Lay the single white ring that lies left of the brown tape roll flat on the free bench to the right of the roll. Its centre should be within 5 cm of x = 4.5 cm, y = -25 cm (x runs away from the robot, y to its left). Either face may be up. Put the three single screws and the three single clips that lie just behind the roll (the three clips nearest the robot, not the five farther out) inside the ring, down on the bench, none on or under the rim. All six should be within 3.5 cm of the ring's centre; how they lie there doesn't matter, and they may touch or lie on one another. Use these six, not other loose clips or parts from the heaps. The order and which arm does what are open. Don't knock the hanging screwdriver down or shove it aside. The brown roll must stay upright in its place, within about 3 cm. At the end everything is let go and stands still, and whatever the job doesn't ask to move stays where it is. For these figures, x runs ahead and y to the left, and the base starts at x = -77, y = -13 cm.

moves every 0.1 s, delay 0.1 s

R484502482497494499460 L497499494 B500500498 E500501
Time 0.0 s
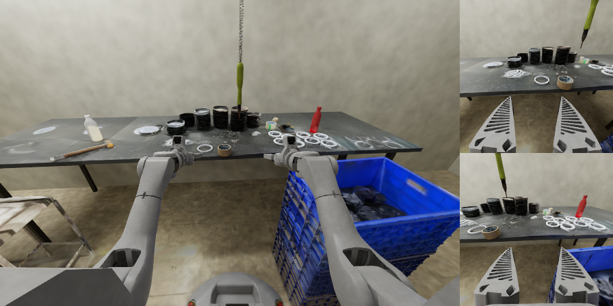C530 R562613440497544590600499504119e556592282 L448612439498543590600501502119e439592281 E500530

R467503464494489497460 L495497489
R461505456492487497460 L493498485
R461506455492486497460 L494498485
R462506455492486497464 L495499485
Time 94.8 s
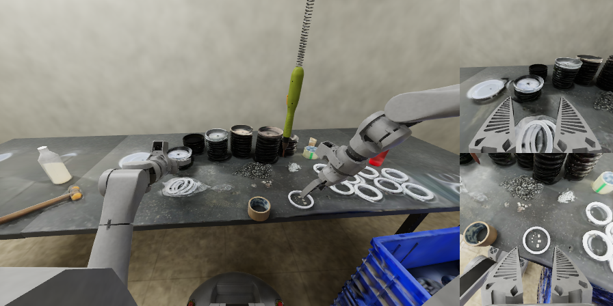C530 R583621381484593534591500541091e629508286 L437607420499543590600501501119e432597268 E500530

hold
hold
hold
hold
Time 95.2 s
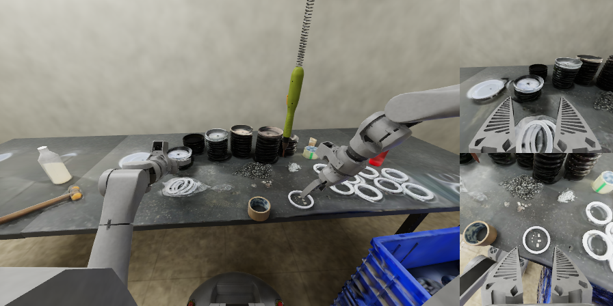C530 R583621380484593534591500541091e629508286 L437607420499543590600501501119e432597268 E500530

hold
hold
hold
hold
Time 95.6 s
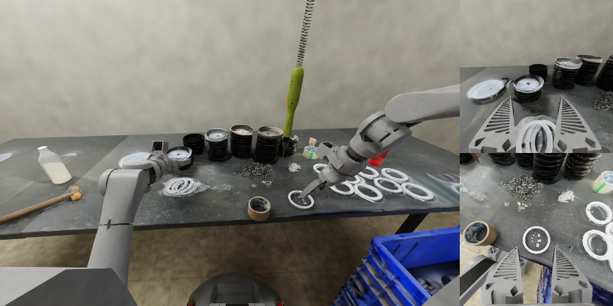C530 R583621380484593534591500541091e629508286 L437607420499543590600501501119e432597268 E500530

done
